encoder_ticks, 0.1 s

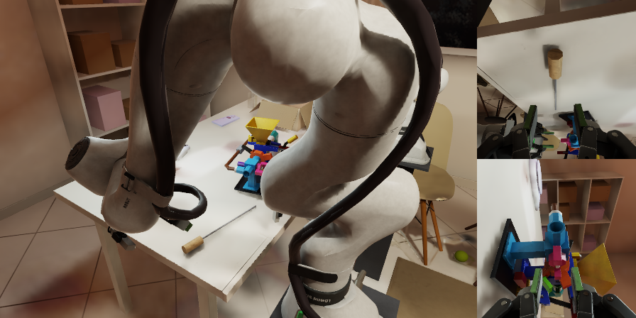R joints 74 76 27 -60 -103 65 46, 284 162 98, 95 -30 1, -1 1 100, 34. L joints -70 -23 92 -149 -9 131 -53, 370 501 115, -10 -57 -82, 99 -16 -1, 44. Camera -104 936 642, 49 -73 -48, -83 -55 -1
2894,2915,2356,1360,872,2789,2567,34,1251,1787,3098,350,1940,3542,1447,44

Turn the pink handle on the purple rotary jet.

2889,2913,2355,1356,872,2792,2569,33,1251,1787,3098,350,1940,3542,1447,44
